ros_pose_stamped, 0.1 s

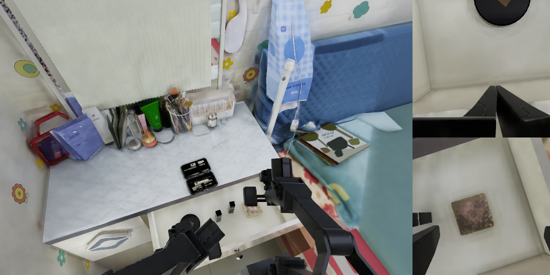R 247 -304 14, 35 -9 -93, -25 -97 0, 85. L 153 0 -18, 24 -1 -97, -3 -100 0, 0. Camera 7 -15 747, 60 -16 -79, -26 -97 0
right_pose: {position: {x: 0.2468, y: -0.3041, z: 0.0136}, orientation: {x: 0.975, y: -0.123, z: 0.183, w: 0.024}}
right_gripper: {position: 0.0848}
left_pose: {position: {x: 0.1529, y: 0.0002, z: -0.0182}, orientation: {x: 0.993, y: -0.015, z: 0.119, w: 0.003}}
left_gripper: {position: 0.0000}

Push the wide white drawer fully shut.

right_pose: {position: {x: 0.2467, y: -0.3051, z: 0.0159}, orientation: {x: 0.974, y: -0.131, z: 0.183, w: 0.025}}
right_gripper: {position: 0.0860}
